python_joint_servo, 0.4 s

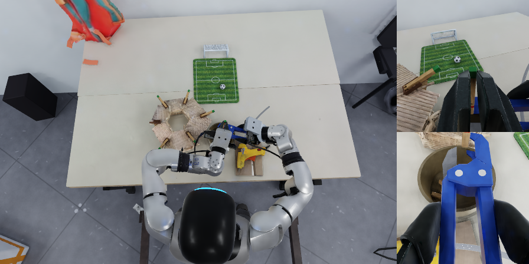R joints -62 -53 48 30 38 6 65, 344 -98 80, 15 80 -59, 98 -18 1, 46. L joints -84 32 -86 -15 -82 -4 81, 346 -36 166, 97 -17 -18, -19 -98 -5, 6. Camera 26 35 998, 32 2 -95, 6 -100 0
right.servo_j([-1.085, -0.921, 0.839, 0.519, 0.669, 0.100, 1.130])
right.gripper.move(0.046)
left.servo_j([-1.461, 0.566, -1.500, -0.256, -1.434, -0.063, 1.407])
left.gripper.move(0.006)

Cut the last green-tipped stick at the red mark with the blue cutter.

right.gripper.move(0.043)
left.servo_j([-1.467, 0.560, -1.485, -0.252, -1.425, -0.075, 1.416])
left.gripper.move(0.000)
